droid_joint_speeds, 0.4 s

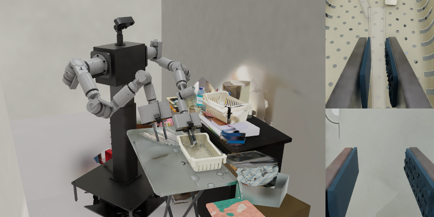R joints -36 73 61 -95 17 116 69, 564 -345 169, 45 -20 -87, -66 -73 -17, 34. L joints 5 112 52 -33 76 -11 147, 618 -105 63, 62 -49 -62, -62 -78 0, 11. Camera 1381 -1537 856, -53 78 -34, 83 56 0

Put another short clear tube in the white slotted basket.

[0.00, 0.00, 0.00, 0.00, 0.00, 0.00, 0.00, 0.63, 0.05, -0.01, -0.03, 0.04, -0.02, 0.01, 0.13, 0.75]
